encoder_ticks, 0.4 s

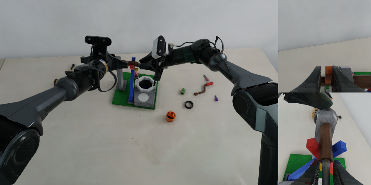R joints 14 131 -103 68 55 -106, 493 -12 184, 24 85 -47, 97 -20 13, 20. L joints -19 110 -75 78 11 -86, 509 110 211, 85 -17 -51, -20 -98 -1, 16. Camera -2 27 714, 56 -3 -83, -5 -100 0
2205,3534,872,2826,2675,847,20,1834,3298,1199,2940,2168,1071,16

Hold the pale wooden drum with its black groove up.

2140,3453,910,2771,2737,910,21,1852,3229,1210,2685,2226,1290,15
